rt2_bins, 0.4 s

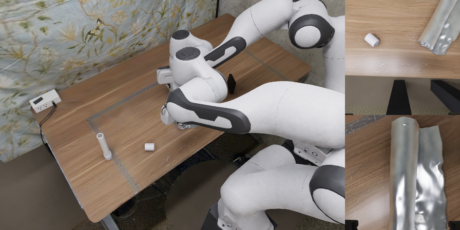R 567 76 149, 0 2 -100, -45 -90 -1, 78. L 326 245 304, -2 -2 -100, 1 -100 2, 78. Camera -57 622 1035, 45 -37 -81, -63 -78 0

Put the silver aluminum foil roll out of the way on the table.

0 128 128 123 128 128 128 0 128 128 128 128 128 128 0
